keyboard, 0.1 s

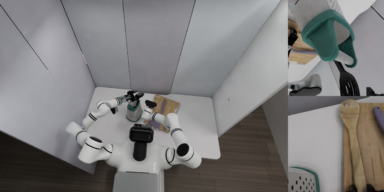R 81 1294 626, 13 92 36, 93 1 -36, 24. L -47 1024 680, 62 48 63, -50 -38 78, 30. Camera 1324, 1 84 55, 100 -2 0

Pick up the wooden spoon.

R> r1 w1 x24 L> f1 z2
